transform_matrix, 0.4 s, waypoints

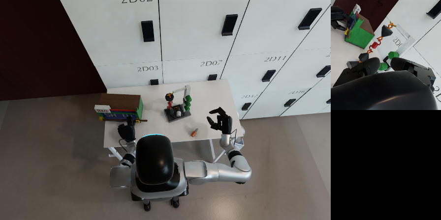R 281 -259 207, 57 82 -9, 66 -39 64, 17, tips -14 73 125, -14 98 123, -50 44 58. L 350 149 54, 86 -8 -50, 50 7 86, 7, tips 6 76 120, 8 89 125, 46 41 54. Camera -126 -34 1085, 46 -1 -89, -7 -100 -2
right matrix: -0.486 0.661 0.572 0.281 0.426 -0.393 0.815 -0.259 0.763 0.640 -0.090 0.207; gripper: 0.017; thumb: -0.014 0.073 0.125; index: -0.014 0.098 0.123; middle: -0.050 0.044 0.058
left matrix: 0.035 0.502 0.864 0.350 0.995 0.067 -0.079 0.149 -0.097 0.862 -0.497 0.054; gripper: 0.007; thumb: 0.006 0.076 0.120; index: 0.008 0.089 0.125; middle: 0.046 0.041 0.054

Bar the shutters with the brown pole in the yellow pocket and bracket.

right gripper: 0.023
left matrix: 0.039 0.498 0.867 0.351 0.995 0.060 -0.079 0.154 -0.091 0.865 -0.493 0.055; gripper: 0.000; index: 0.008 0.088 0.125
